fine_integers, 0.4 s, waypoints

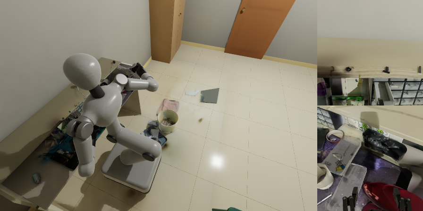R 257 -537 159, 71 38 -59, 48 -88 1, 69. L 377 42 136, 97 -7 -24, -5 -100 7, 21. Camera -610 515 1236, 24 -61 -75, -93 -36 0
25659,-53707,15947,-25370,-6511,-12994,6940,37704,4204,13583,24021,17,18853,2144

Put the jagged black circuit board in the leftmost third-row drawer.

25659,-53707,15947,-25370,-6511,-12994,6940,39725,8535,7277,23086,-5869,16961,2067
